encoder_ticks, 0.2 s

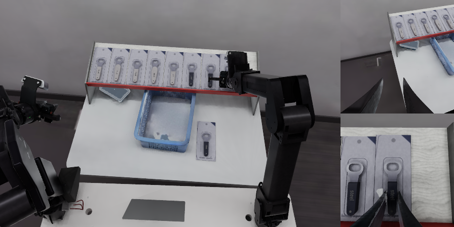R joints 12 113 69 -3 9 9, 501 -229 117, 68 -1 -73, -2 -100 -1, 20. L joints 34 60 35 -23 38 35, 291 366 204, 75 -23 -62, -29 -96 0, 35. Camera -215 -36 943, 55 2 -83, 5 -100 1
2188,3331,2839,2018,2147,2151,20,2435,2735,2450,1792,2479,2446,35

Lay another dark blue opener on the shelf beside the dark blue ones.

2188,3329,2833,2017,2150,2150,0,2435,2735,2450,1792,2479,2446,36
